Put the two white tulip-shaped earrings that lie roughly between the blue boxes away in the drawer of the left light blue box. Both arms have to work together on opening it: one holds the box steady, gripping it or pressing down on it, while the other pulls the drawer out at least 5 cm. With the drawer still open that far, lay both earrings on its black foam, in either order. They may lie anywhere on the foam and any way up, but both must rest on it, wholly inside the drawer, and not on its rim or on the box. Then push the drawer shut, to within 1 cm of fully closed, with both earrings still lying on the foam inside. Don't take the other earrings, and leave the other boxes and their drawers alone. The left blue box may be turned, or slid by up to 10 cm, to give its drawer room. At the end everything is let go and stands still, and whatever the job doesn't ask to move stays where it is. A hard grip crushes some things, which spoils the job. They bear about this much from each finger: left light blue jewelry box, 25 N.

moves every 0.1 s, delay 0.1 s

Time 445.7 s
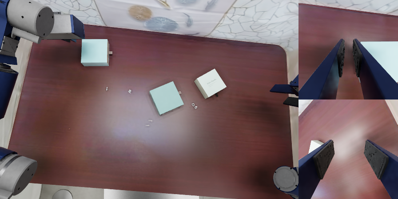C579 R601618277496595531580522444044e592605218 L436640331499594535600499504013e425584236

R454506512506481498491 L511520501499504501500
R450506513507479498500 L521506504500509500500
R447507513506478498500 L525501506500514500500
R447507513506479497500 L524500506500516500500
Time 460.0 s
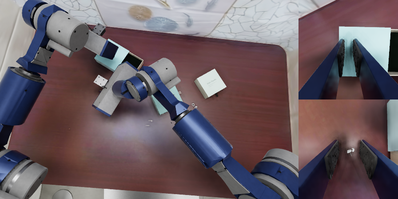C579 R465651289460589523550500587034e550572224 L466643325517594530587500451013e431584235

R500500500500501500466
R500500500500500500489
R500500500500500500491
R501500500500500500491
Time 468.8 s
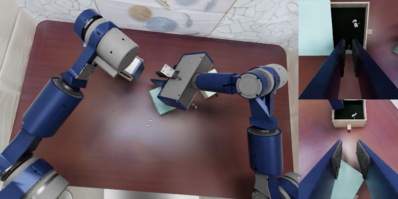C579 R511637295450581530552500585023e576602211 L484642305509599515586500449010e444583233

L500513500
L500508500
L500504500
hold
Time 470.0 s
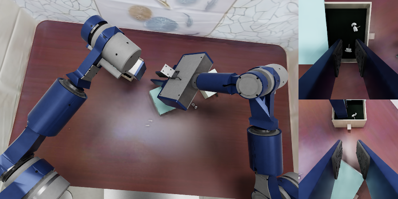C579 R511637295450581530552500585023e576602211 L485646305509598515586500449020e444583233

hold
L500493500
L500485500
L494481507501500499500
L488481514503500498500
L477489525506500496500
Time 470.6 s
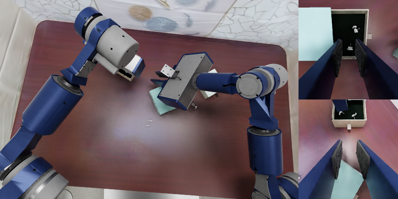C579 R511637295450581530552500585023e576602211 L483641307510598516586500448020e442582234

L467497534507499495500
R495501505 L465500534507499496500
R490501511 L470499531507500496500
R483505514 L480506520504500497500
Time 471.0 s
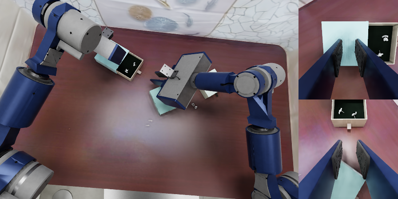C579 R510638296451582530552501585023e575601212 L470639319515595526586500448020e434583235

R477510516 L489512512502499498500
R480516513 L495510505
R486520509 L499507501
R492517504 L500506500
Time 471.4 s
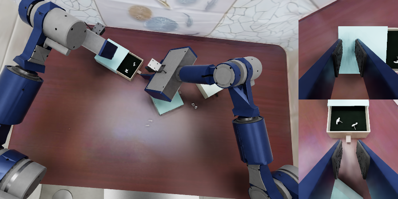C579 R501644301450582530552500585023e571598216 L466642324518594529586500449020e430584235

R496513502 L500505500
R498507501 L500502500
R499502500
hold
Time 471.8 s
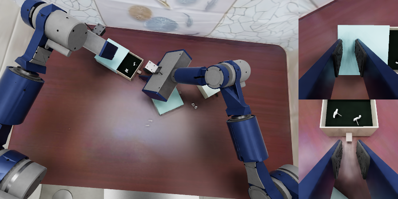C579 R500649302451582530552500585023e571597216 L466643325518594530586500449020e430584235

hold
R496499503500500500505
R492499506500500500505
R488499508
R487499509
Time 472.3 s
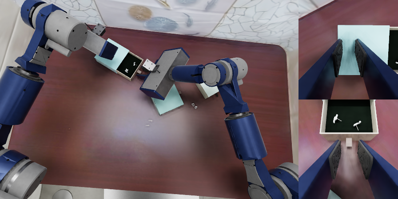C579 R498648304451582530552500585027e570595218 L466643325518594530586500449020e430584235

R484499510
R482499512
R482498512
R482498512
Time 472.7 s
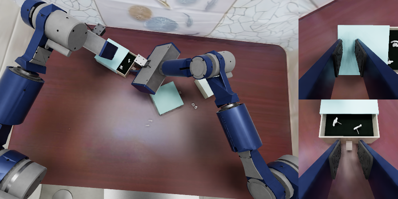C579 R491648308451582530552500585027e566589223 L466643325518594530586500449020e430584235

R486499509
R490500505
R492499505
R493499505
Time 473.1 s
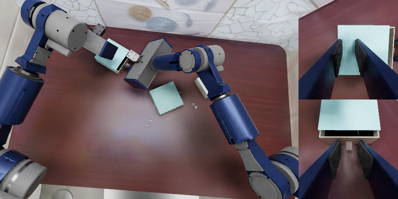C579 R485648311451582530552500585027e563583227 L466643325518594530586500449020e430584235

R496499503
hold
hold
hold
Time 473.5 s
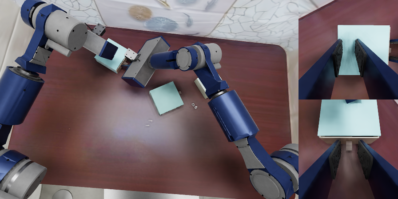C579 R484648312451582530552500585027e563582228 L466643325518594530586500449020e430584235

R505499494 L500496500
R510499489 L500491500
R514492486 L500483500
R516482487 L500478500
R515479489 L500477501
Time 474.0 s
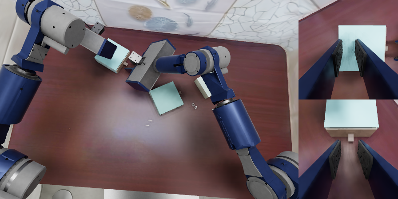C579 R489645308451582530552500585027e564587224 L465639324517594529586500449020e430583236

R514478492 L500480500
R511485493 L501484500
R507490495 L501489500
R503495498 L500494500
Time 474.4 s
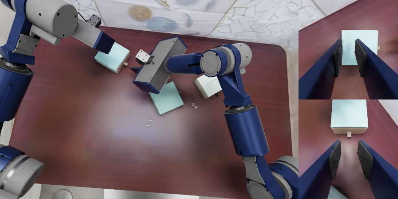C579 R494637305451581530552500585027e566591221 L465632324517594529586500449020e430581237

hold
hold
hold
hold
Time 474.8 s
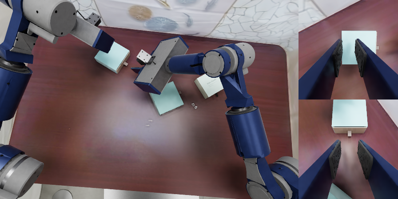C579 R494636305451581530552500585027e567591221 L465631324517594529586500449020e430581238

hold
hold
hold
hold
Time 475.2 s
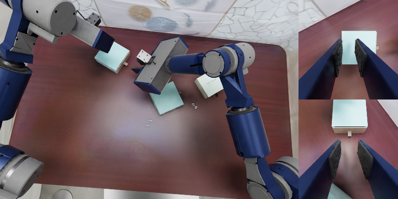C579 R494636305451581530552500585027e567591221 L465631324517594529586500449020e430581238

hold
hold
hold
hold
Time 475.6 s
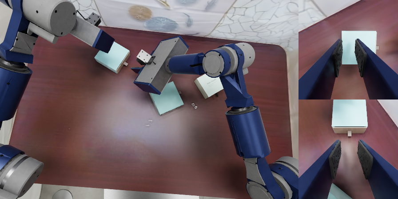C579 R494636305451581530552500585027e567591221 L465630324517594529586500449020e430581238

hold
hold
hold
hold
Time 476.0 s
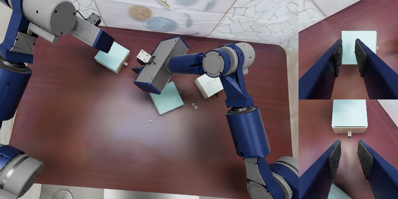C579 R494636305451581530552500585027e567591221 L465630324517594529586500449020e430581238

done
